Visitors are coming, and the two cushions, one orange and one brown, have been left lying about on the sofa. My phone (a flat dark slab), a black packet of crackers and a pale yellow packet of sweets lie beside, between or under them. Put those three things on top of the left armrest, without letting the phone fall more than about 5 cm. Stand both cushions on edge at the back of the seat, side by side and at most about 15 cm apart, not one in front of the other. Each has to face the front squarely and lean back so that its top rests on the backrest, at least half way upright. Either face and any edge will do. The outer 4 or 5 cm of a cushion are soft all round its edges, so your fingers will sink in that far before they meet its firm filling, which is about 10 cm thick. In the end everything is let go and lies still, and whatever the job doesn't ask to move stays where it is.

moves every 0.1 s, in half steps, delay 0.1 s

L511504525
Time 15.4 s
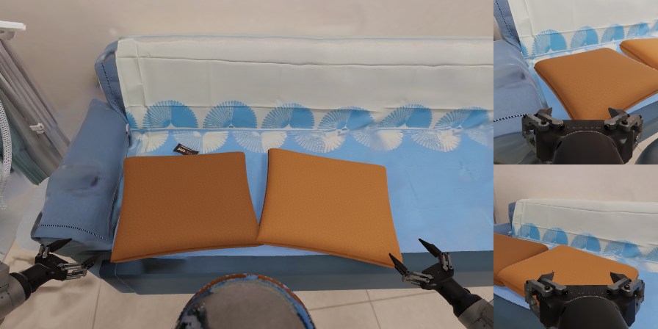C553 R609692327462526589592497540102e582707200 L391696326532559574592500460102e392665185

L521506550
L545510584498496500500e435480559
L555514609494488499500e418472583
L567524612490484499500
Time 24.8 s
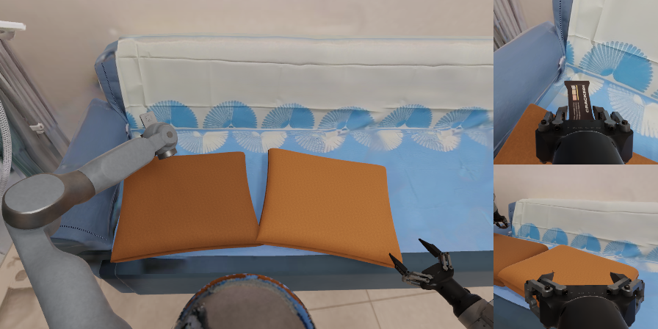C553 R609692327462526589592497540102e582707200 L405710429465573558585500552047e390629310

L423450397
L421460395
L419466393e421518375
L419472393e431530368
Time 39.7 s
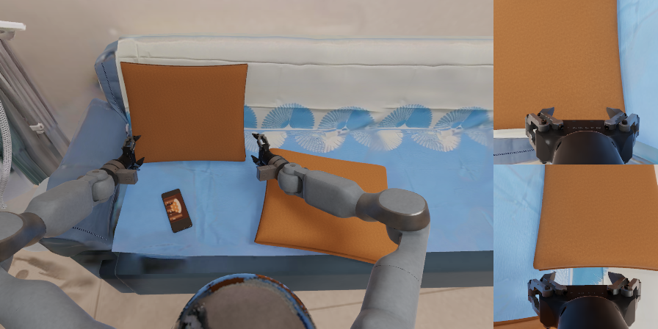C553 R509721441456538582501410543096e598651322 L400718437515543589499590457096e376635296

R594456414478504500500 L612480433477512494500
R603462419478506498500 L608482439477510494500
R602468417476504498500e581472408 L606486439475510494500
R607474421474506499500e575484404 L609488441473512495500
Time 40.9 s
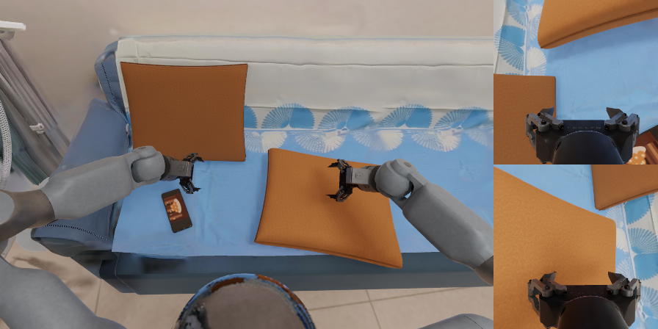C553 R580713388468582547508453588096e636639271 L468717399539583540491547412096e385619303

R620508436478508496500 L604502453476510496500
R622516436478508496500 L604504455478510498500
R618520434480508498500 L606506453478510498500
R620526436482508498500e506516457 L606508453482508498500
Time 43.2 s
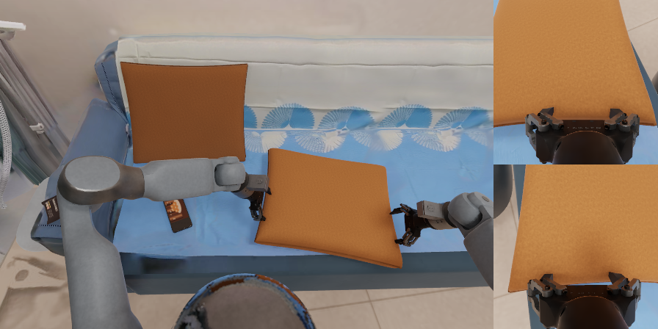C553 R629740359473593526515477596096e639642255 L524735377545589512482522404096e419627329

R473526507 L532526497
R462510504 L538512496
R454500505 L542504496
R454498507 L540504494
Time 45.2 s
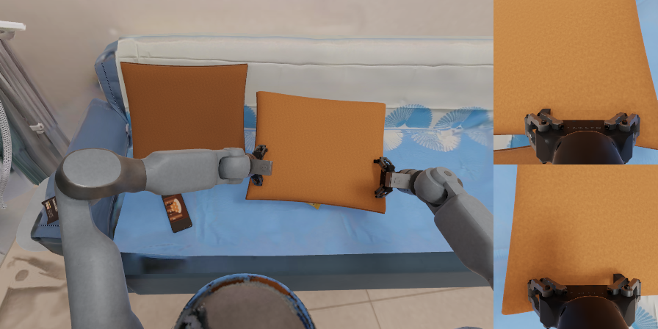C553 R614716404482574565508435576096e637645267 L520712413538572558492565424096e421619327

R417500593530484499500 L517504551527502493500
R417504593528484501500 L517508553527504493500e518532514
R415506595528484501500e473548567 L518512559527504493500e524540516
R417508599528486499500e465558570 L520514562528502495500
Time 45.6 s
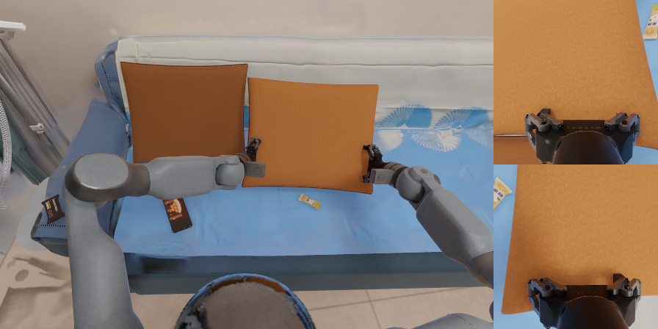C553 R609716426483557581501418558096e633651279 L514713430536556575497581441096e422627330

R416514601526486501500 L519518566526502495500
R416518601524486502500 L521520568526504495500
R418520601518488502500 L523522572522504496500
R419526598514488503500 L525526572516504496500
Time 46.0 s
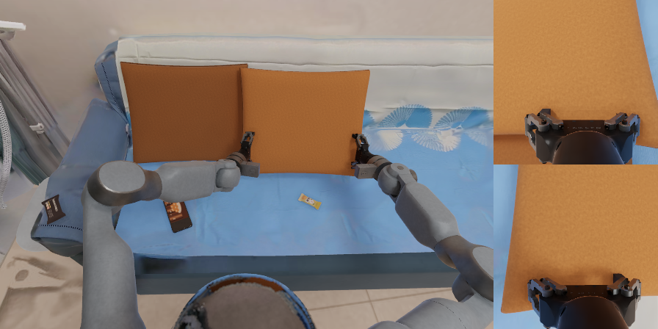C553 R603719446482543588497410543096e624661293 L509718447532542585499590456096e428638332

R423530596508490503500 L530528575510506497500e554568513
R425538592502492502500e404548590 L534534575504508498500e563570510
R431530573502492502500e413540575 L540528556502506496500
R435524555503492506500 L544516538502506496500
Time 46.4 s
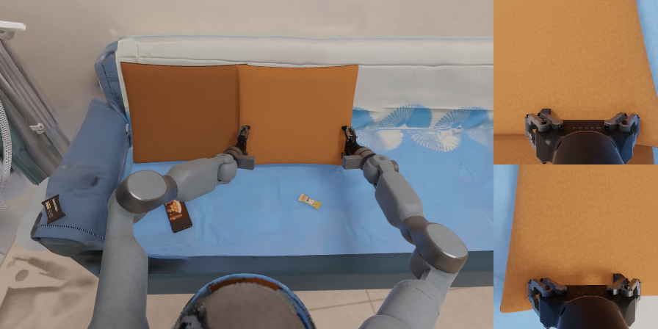C553 R600726462482540590496409540096e612667307 L505725462531539587499591459096e435649334

R443522534500492504500 L554516515502508496500
R442516522500492504500 L555514503502508496500
R439508516502490504500 L554510495500508496500
R439506512502490504500 L551508491500508498500
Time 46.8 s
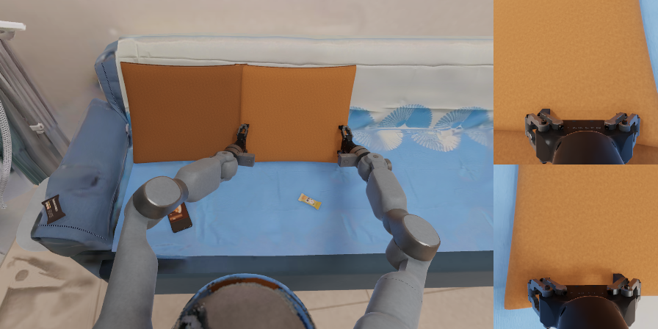C553 R600731467483540590497409540096e602671314 L505730468530538587500592460096e441656334

R457502508501490506500 L533504487500508496500
R475500507501490506500 L514500482499510494500
R489498507501494506500 L502500484499508494500
R503498508 L491498489498504496500
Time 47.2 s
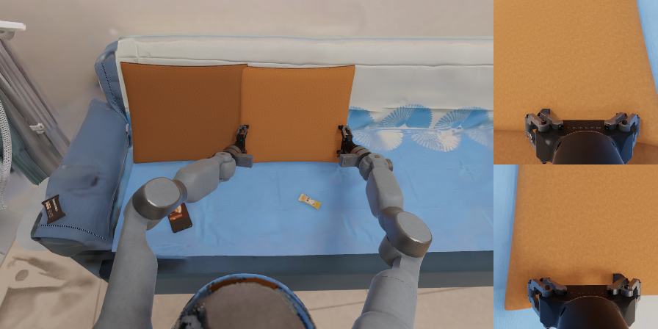C553 R600732468480539590498408540096e599671317 L505730468533538587501591460096e440656334

R514496501 L485496487
R521494494 L479494488
R522486476 L483488472
R518480458 L490484457
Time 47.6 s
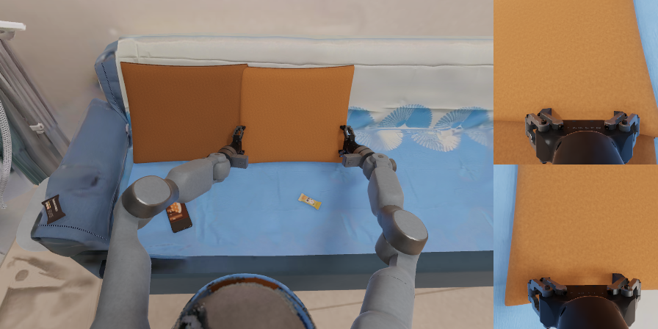C553 R602731467479539590499408540096e598671317 L501729465534538586502591459096e435654334

R503488470 L501490468
R489496489 L507498485
R486500499 L504500496
R494502501
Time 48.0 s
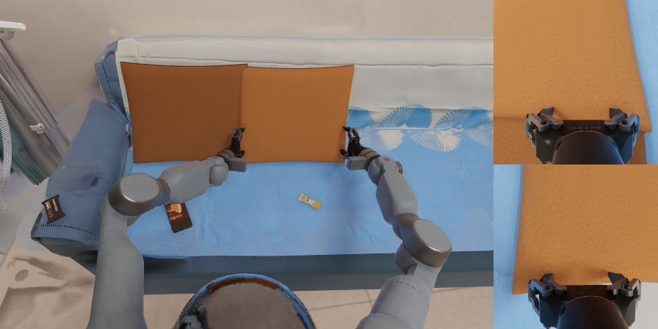C553 R604729463478539590498408540096e607670311 L500728460534539586502591458096e430650333

hold
hold
hold
hold
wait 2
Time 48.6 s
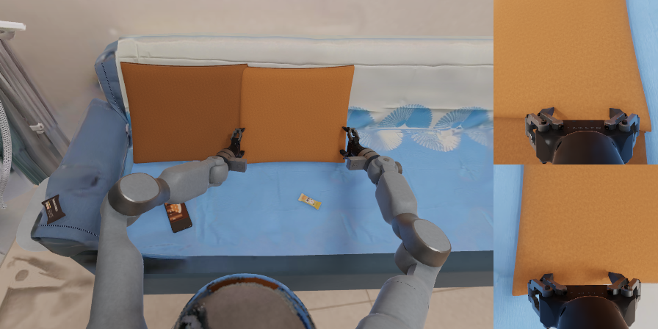C553 R604729463478539589498408540096e608670310 L500728460534538586502591459096e428649333

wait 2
R500490482498500502500 L494488477500498498500
R501482466496502502500 L487474451
R501474448490502505500 L474470416494482482500
R488476439485502508500 L465470391489466469500
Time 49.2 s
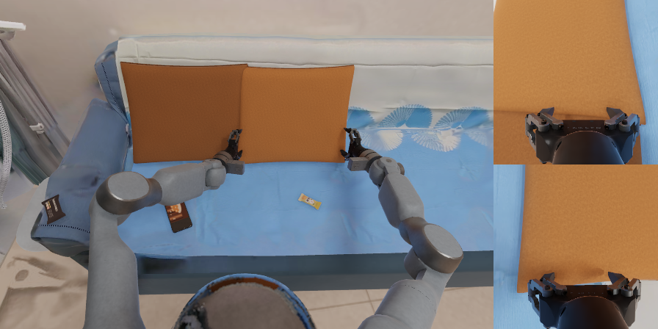C553 R604727457479543588501410544096e614668304 L494723452528537589509591459096e421647330

R481472428479504512500 L470486384484464465500
R474472418475506515500 L476490396484464463500e447504475
R472474422473506515483 L469500409484460463506e462510480
R469480431472506517483e526488461 L468498419486462465506
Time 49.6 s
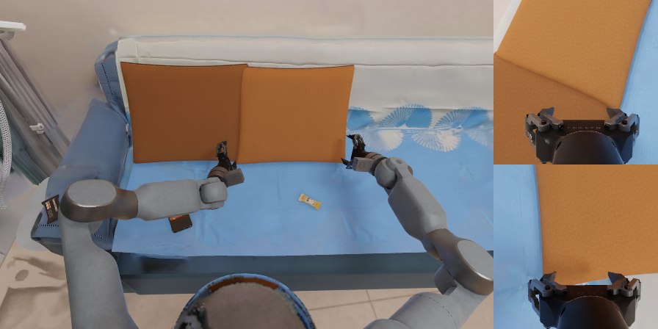C553 R602725443479555581511419558093e623663294 L484721434513540591540582458096e408647325

R472486437472508517487e517496472 L468502425486462465505
R474492436472510517500 L463510427486460465500e479520486
R474496436472508517500 L467508431486460463500e487504491
R474494440472508517500 L463502435488460465500
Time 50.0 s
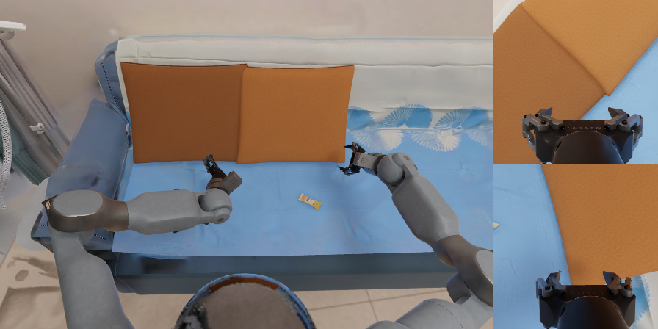C553 R596724428476569568525437573079e627661289 L475722419496548588570564469101e402652321

R478496444471508515500 L462502437488460465500
R476500444471508515500 L463512433486460465500e485496489
R476504444471510515500 L459510434486458465500e485482493
R474508442471510515500 L458504438489460467500
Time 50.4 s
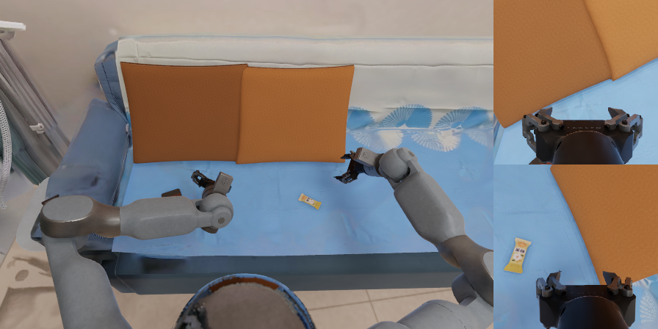C553 R590726414471581550538462584078e628659288 L464724403481560578592538493101e397652318

R472512440472508517500 L453508436489460467500
R474514438472508517500e500510496 L453516430486458465500e470482477
R476528436471510515500e499516492 L448522425486458465500e463472472
R469544435473508515500 L441516428489460469500
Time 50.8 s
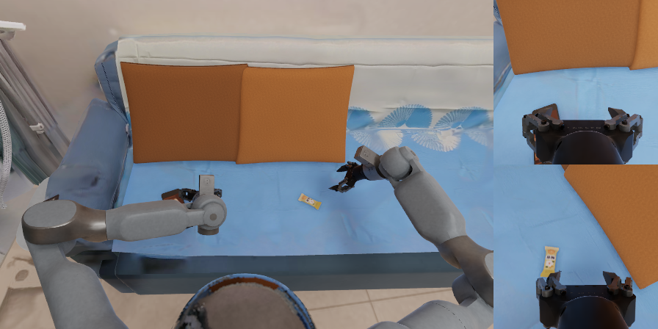C553 R585729402464586536547483587078e628660287 L455727390476571566597517517101e392651313

R472552442479506510500 L431536416489462471500
R479550452483504508500 L431552408489464471500e439490434
R487548467490502503500 L453564428492482483500e462482458
R494548479 L470556463
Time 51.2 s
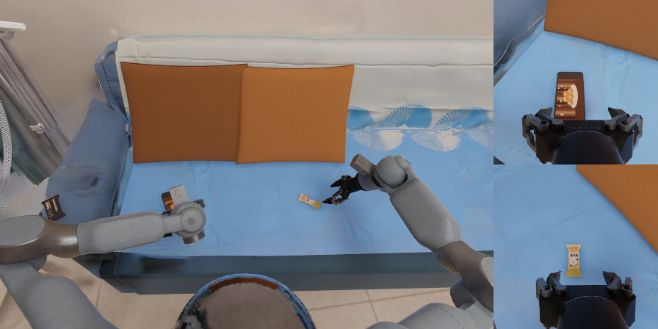C553 R579738392459587526551499586078e628663286 L441735374476580554591499542101e381649303

R497530486 L488538479
R497512492 L497518488e502496502
L504502498e505494506
L504500502
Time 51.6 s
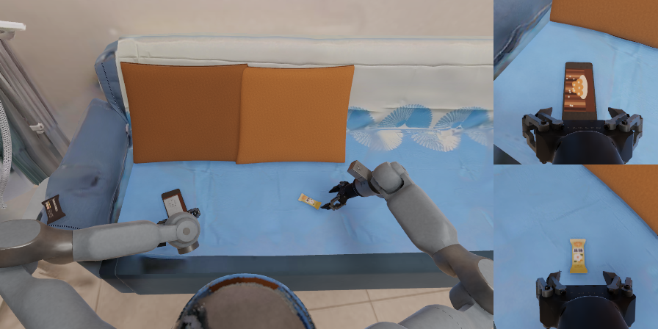C553 R579743390459588525551500586078e628664285 L438741370476580554591499542101e379648301

hold
hold
hold
hold
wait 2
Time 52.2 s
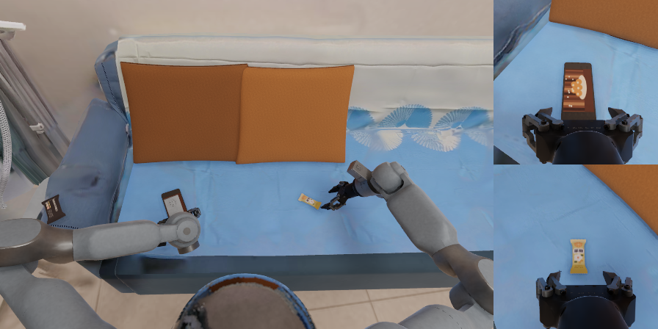C553 R578743390459588525551500586078e628664286 L439741370476581554591499542101e380647301

hold
R490504505 L493504511
R481510512 L486508521
R460522520500496502500 L474514539e507474511
R452530525 L465520550e512468515
R458534522 L465516552
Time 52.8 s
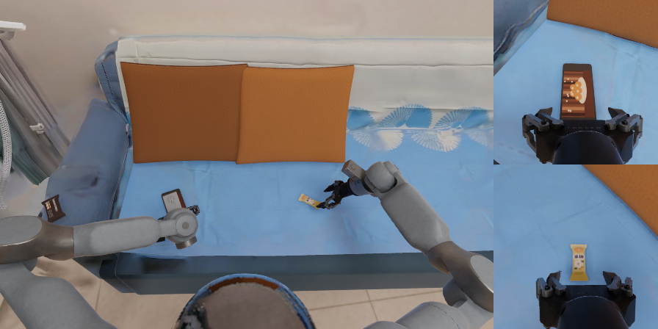C553 R572747394458587525550499587078e626667289 L436744377477581554591498541101e380646302

R469536515 L472524539498498502500
R485540508 L486532519
R492542503 L491538509e518494520
R498536498 L496534500e518486520
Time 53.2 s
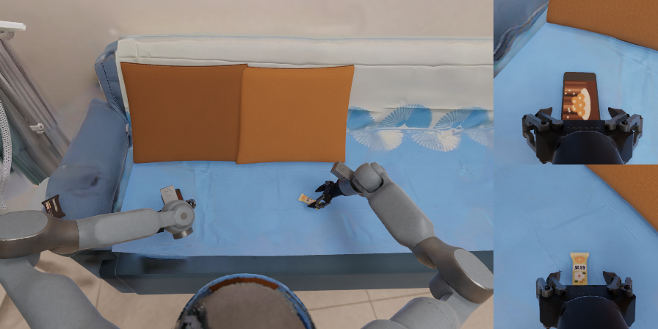C553 R568753396458587525550499587078e622670293 L433751382476581553591499542101e382644305

R500528498 L494520503
R500518500 L496510504
R500512500 L498508502
R500506500500498498460e501492506 L498506500500500500460e507490507
